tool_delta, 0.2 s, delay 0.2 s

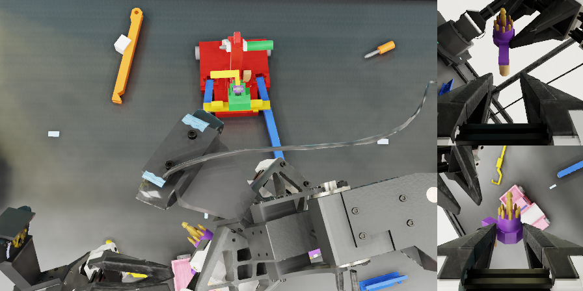R -12 517 42, -42 91 3, 51 21 84, 25. L -69 544 7, 95 -18 26, -1 -83 -56, 27. Camera 780, -1 96 27, 100 1 0

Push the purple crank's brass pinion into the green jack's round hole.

R500500500500500500475 L502497520501501501501
